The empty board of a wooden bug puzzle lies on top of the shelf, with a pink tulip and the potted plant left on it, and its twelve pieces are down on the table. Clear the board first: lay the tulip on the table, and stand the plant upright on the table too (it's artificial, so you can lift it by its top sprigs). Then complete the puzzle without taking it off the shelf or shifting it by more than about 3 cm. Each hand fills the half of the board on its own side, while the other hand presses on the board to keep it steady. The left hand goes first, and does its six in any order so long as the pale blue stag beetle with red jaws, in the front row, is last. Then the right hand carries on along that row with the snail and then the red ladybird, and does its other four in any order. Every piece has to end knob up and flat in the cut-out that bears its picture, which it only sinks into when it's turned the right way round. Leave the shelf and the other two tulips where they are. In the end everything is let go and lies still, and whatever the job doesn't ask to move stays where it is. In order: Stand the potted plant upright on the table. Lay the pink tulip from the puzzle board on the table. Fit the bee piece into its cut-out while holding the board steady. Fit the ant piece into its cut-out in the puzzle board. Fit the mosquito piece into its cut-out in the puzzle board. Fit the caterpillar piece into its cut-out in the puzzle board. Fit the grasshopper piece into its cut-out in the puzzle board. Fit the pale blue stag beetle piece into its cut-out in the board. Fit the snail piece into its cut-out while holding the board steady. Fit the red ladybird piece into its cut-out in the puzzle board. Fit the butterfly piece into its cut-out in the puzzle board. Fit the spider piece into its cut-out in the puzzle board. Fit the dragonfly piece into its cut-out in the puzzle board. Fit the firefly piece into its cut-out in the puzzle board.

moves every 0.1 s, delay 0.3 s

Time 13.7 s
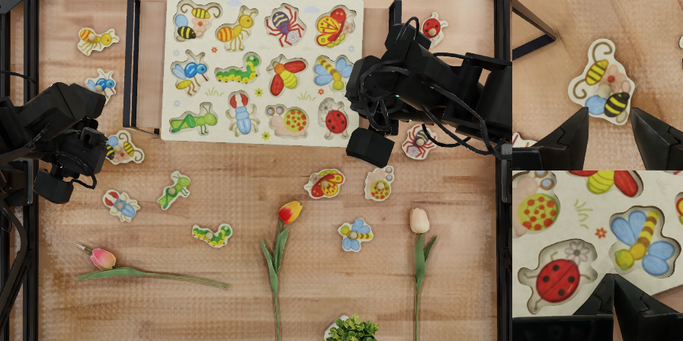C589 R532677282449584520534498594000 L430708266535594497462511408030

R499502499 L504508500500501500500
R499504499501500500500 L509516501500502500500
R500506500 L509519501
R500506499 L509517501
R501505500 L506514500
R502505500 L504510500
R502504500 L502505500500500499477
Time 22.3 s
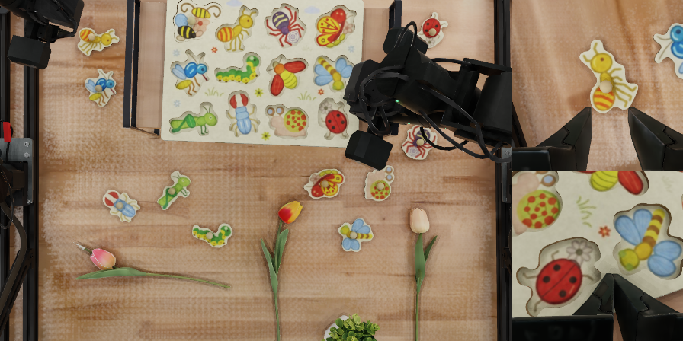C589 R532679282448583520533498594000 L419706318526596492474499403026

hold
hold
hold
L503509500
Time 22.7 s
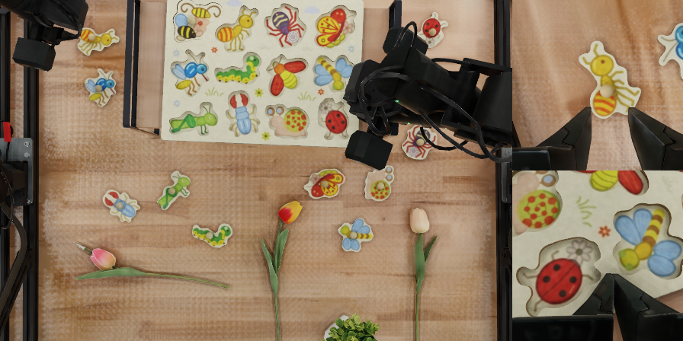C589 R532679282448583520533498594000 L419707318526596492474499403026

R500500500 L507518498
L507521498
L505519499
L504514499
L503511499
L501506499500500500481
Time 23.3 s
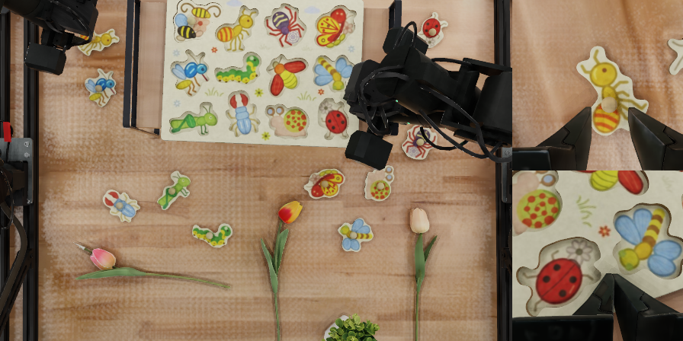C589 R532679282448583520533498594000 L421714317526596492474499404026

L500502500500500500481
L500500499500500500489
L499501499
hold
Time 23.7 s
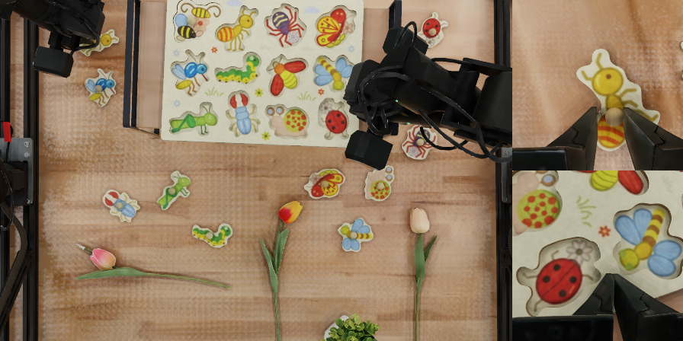C589 R532679282448583520533498594000 L422717317526596493474500404015

hold
L500495499
L500490500
L507476511501495497490
L515466521502489494490
L524456528502485492490
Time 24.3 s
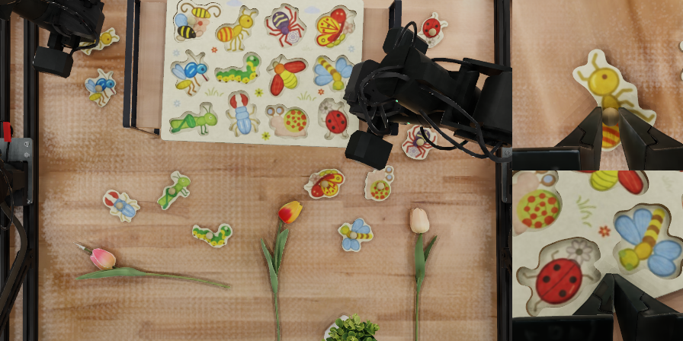C589 R532679282448583520533498594000 L422716317526596493474500404011

L530452531502484491490
L538449529501484491490
L542449527500484492490
L547451518499485494490
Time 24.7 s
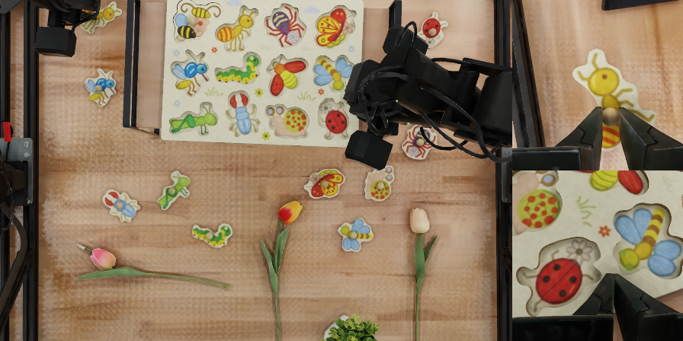C589 R532679282448583520533498594000 L429703325533594499489502401011

L550454512499485495490
L553460501498486498490
L553465494497486499490
L552473484497487501490
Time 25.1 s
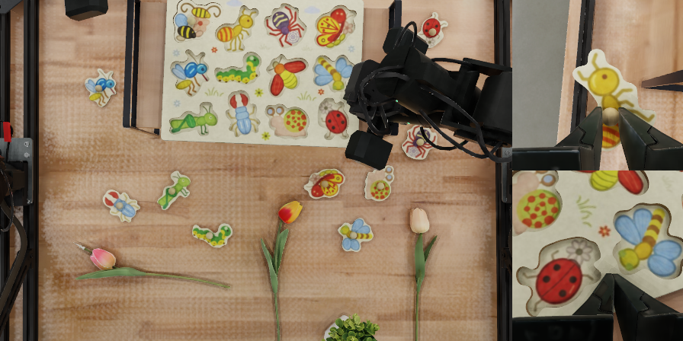C589 R532679282448583520533498594000 L446684334541591507511502401011

L551478477497487502490
L546486469497488503490
L542492465497489504490
L534500463497490505490
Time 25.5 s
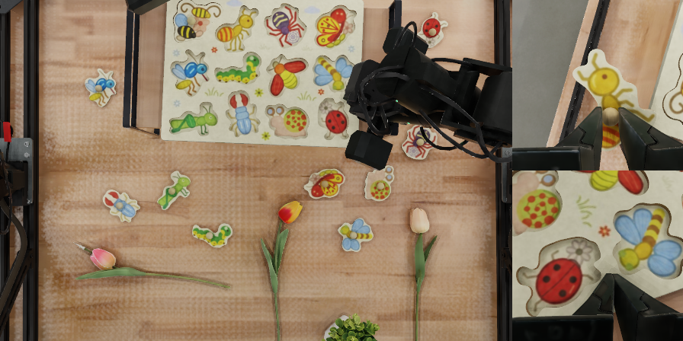C589 R532679282448583520533498594000 L467671331539592511530499405011

L528505463498491505490
L520511469498493505490
L514514474498495505490
L507514486499498503490
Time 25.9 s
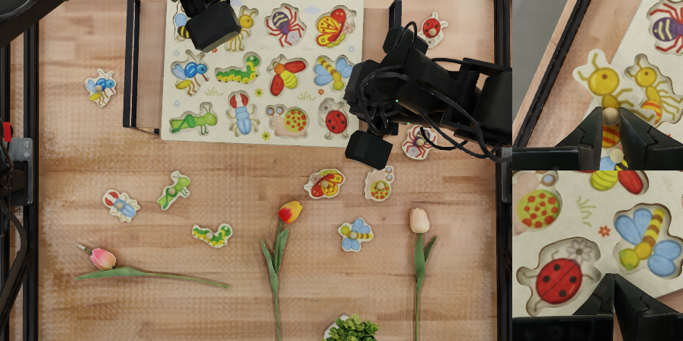C589 R532679282448583520533498594000 L484670317530594512543498410011

L503514496
L500508501
hold
L500498501
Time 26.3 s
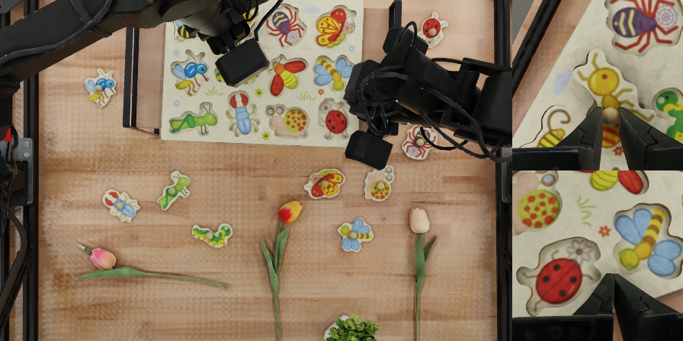C589 R532679282448583520533498594000 L489676308524596512549499413011

L501498501
L501498501
hold
hold
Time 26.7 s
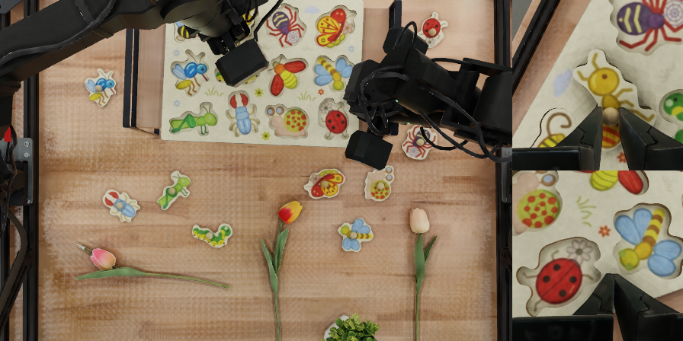C589 R532679282448583520533498594000 L488677308524596512549499413011

hold
L499501500501501500490
L500501500501502501490
L500503500
L500503500
L500505499
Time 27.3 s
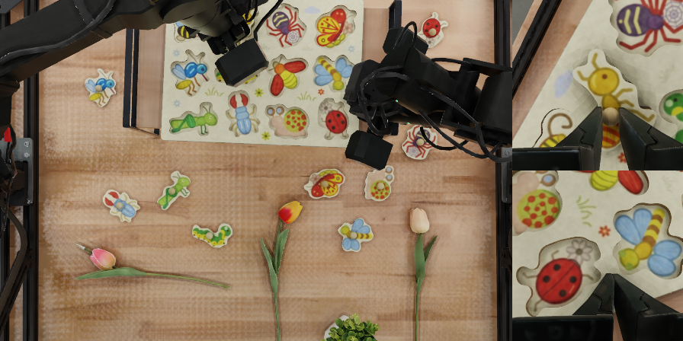C589 R532679282448583520533498594000 L488677308524596513548500412011

L501504500
L500505500
L500505500
L500504499
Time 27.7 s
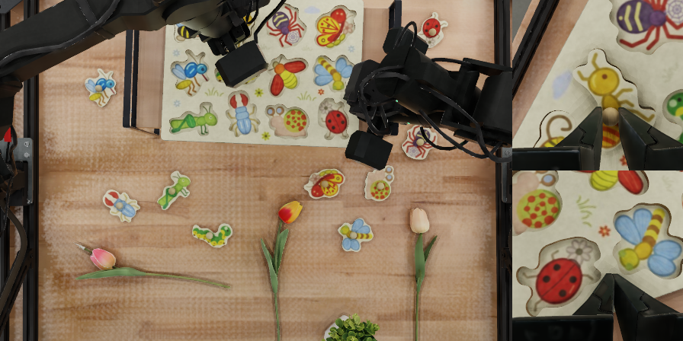C589 R532679282448583520533498594000 L488678308523596513547500412011

hold
hold
hold
hold
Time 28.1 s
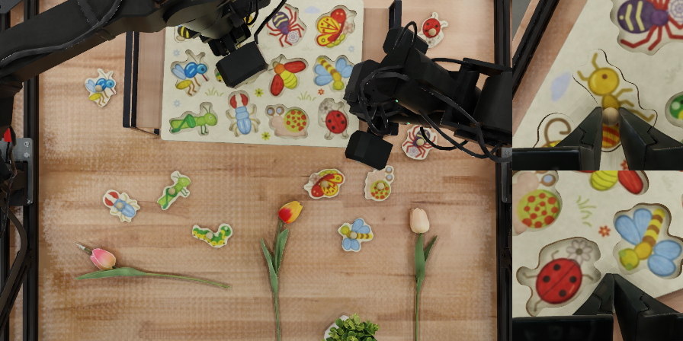C589 R532679282448583520533498594000 L489679308524596513547500412011

L500500500500500500515
L500500500500500500515
L500495500500500500513
L500491500
L487484498500501500500
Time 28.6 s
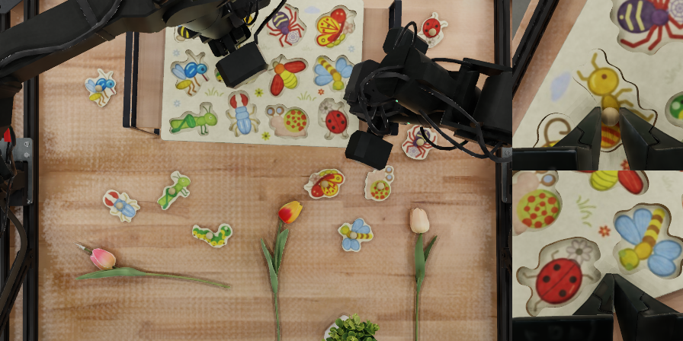C589 R532679282448583520533498594000 L489679308524596513547500412018

L473479498500502501500
L457478496499503501500
L449479494499504500500
L442486491500504500500
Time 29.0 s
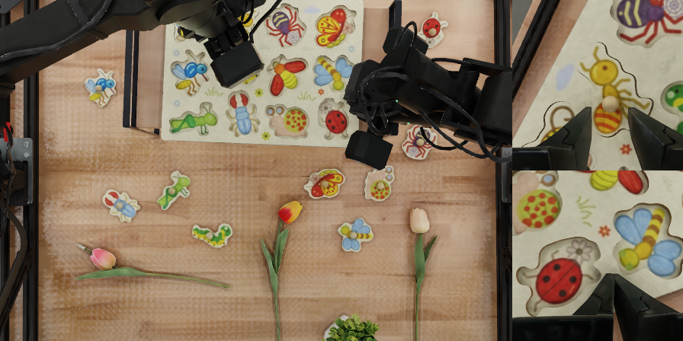C589 R532679282448583520533498594000 L485675308523597513546501411026

L438491491501503500500
L438502489501503499500
L439509488501502498500
L444521487
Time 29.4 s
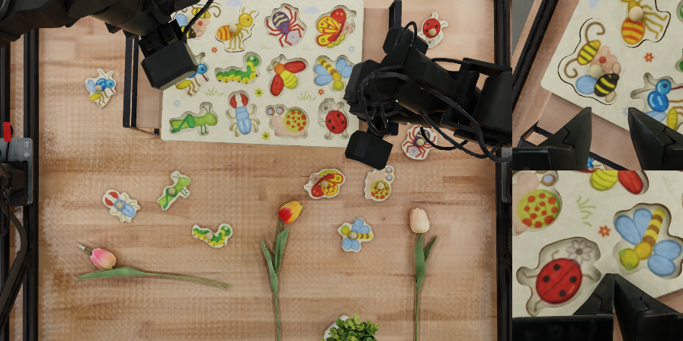C589 R532679282448583520533498594000 L464668305522597511542500409026

L449528487502500498500
L457539487
L462545488501499500500
L471549488
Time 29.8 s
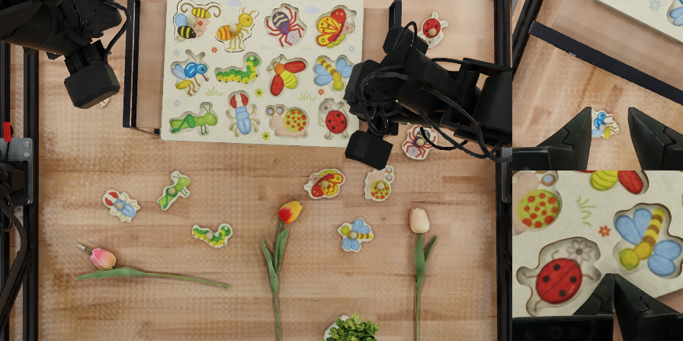C589 R532679282448583520533498594000 L440673299525596511540500409026

L477549489499499500500
L486545491
L490540493499499500500
L498529497
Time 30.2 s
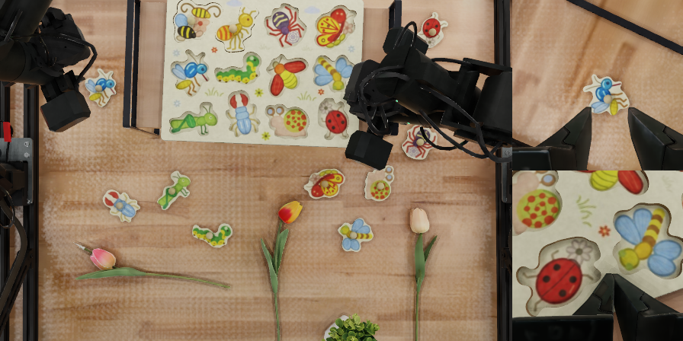C589 R532679282448583520533498594000 L425692294524596512541500409026

L502520501
L503508503
L502502502
L501499501
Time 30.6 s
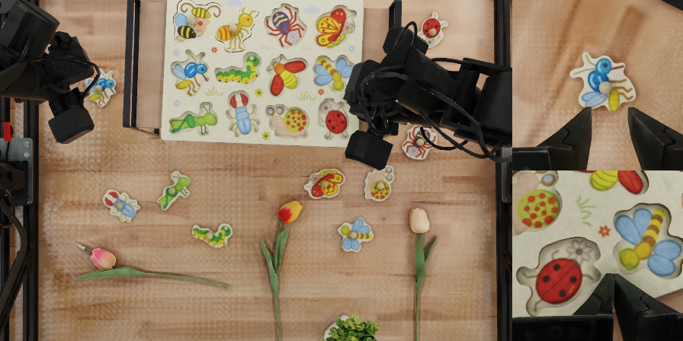C589 R532679282448583520533498594000 L422706291524597510542499409026

hold
hold
L501498501
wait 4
L503509501
L505517503
L505521502
L505520501
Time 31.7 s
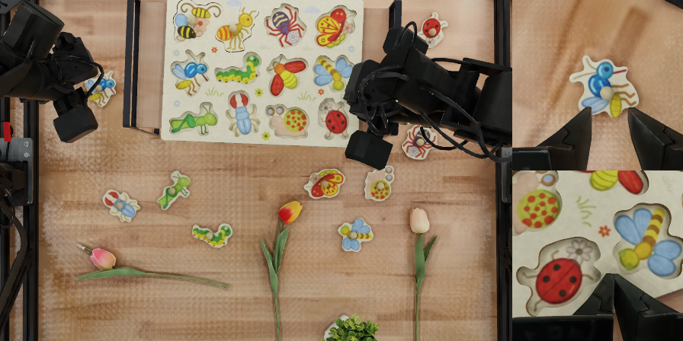C589 R532679282448583520533498594000 L423708292524596511542499409026

L504514501
L502511501
L500506500500500500481
L500502500500500500481
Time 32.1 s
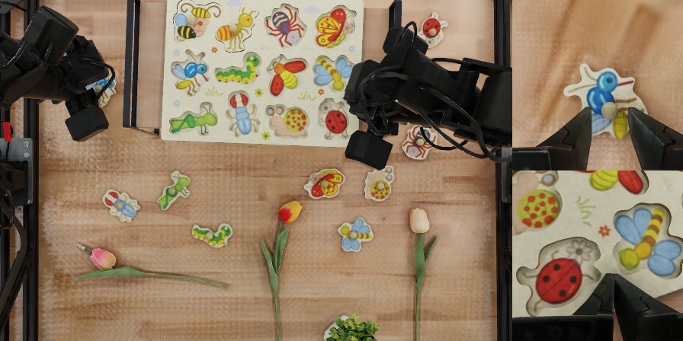C589 R532679282448583520533498594000 L425715293525596511542499409026

L500501499499500500489
L499501498
hold
hold
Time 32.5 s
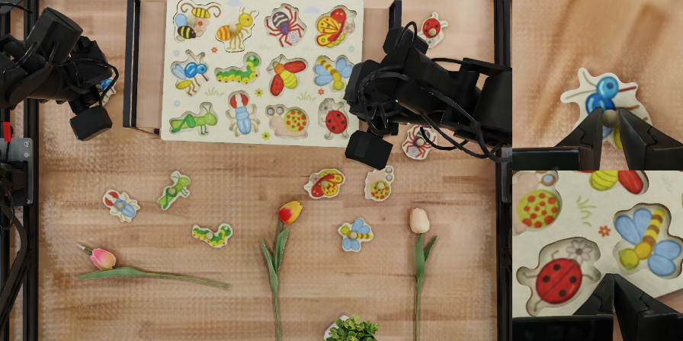C589 R532679282448583520533498594000 L425717293525596511542500409011

L499495499
L499490499
L503472503501498499490
L505458506502495497490
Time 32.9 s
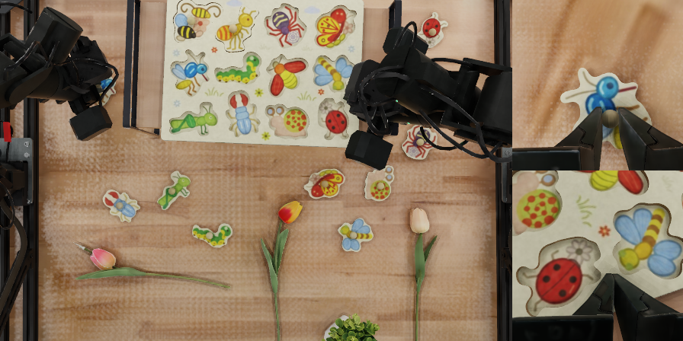C589 R532679282448583520533498594000 L425717293525596511542499409011

L508444507503492495490
L508438505503491494490
L514433504503492493490
L517432502503493493490
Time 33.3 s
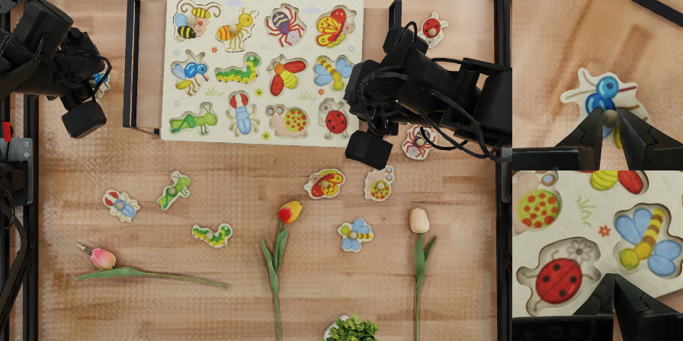C589 R532679282448583520533498594000 L426705294526596512546499411011

L523439500501496494490
L528445498500498495490
L535460497499501498490
L540470496498503500490
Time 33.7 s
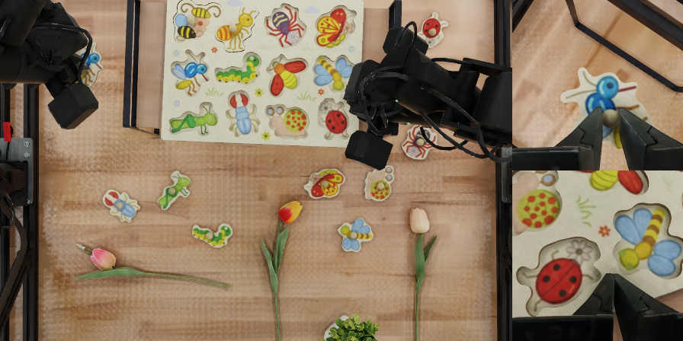C589 R532679282448583520533498594000 L432679295532593519555498416011

L545486495497505503490
L548495495497506504490
L548509494498506506490
L546517494500506507490
